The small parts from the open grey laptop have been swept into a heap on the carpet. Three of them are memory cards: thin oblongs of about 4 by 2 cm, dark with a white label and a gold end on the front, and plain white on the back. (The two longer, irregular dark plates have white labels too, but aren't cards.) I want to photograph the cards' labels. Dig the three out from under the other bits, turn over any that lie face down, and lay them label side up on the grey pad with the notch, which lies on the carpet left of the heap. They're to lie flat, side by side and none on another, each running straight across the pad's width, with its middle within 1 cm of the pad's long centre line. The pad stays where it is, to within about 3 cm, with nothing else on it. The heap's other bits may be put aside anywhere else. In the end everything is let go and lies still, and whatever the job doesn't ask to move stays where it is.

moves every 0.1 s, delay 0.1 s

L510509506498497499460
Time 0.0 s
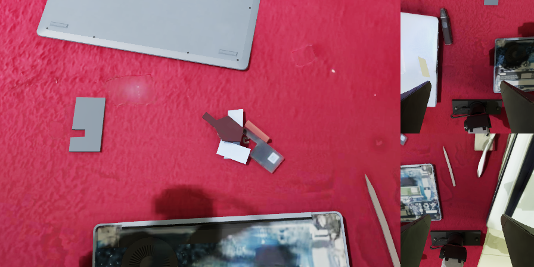C570 R572605280500590544600500501087 L438604281501589547600498501087

L521518512496494497460
L528525515495491496474
L528527516494487496495
L528527516494486496500
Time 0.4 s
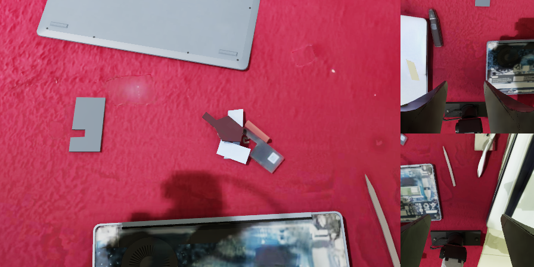C570 R572605280500590544600500501087 L447610285503591542600495505043

L527526516494485497500
L528526516494485497500
L528526516494485497500
L528526516495485496500
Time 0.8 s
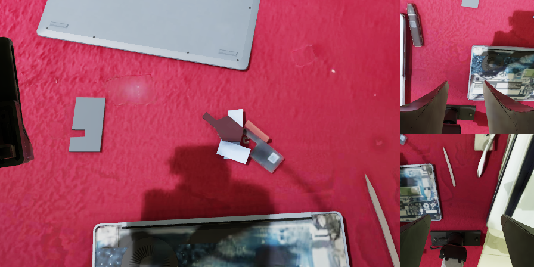C570 R572605280500590544600500501087 L457619290501593536598492516043

L529525518495485496500
L530524519496485496500
L529522520497486496500
L529521519497486496500
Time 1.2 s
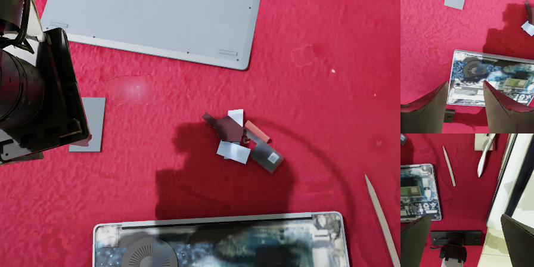C570 R572605280500590544600500501087 L467628296501595530595490528043

L529522519496486496500
L531522520496486496500
L532520522498486496500
L533517524499486496500
